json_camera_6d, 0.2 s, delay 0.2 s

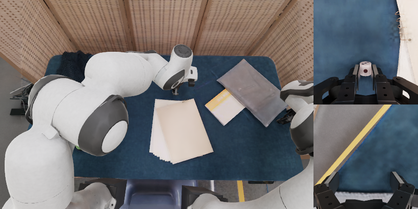R 667 63 877, 2 35 94, -77 60 -20, 74. L 98 -81 921, 0 36 93, -4 93 -36, 17. Camera 858, -1 -36 -93
{"right": {"position": [0.667, 0.063, 0.877], "rotation": [0.635, 0.719, -0.281, -0.772, 0.603, -0.203], "gripper": 0.074}, "left": {"position": [0.098, -0.081, 0.921], "rotation": [0.999, 0.033, -0.015, -0.036, 0.934, -0.355], "gripper": 0.017}}

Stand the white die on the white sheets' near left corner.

{"right": {"position": [0.668, 0.063, 0.880], "rotation": [0.636, 0.719, -0.281, -0.772, 0.604, -0.201], "gripper": 0.074}, "left": {"position": [0.099, -0.083, 0.910], "rotation": [0.999, 0.028, -0.019, -0.033, 0.932, -0.362], "gripper": 0.000}}
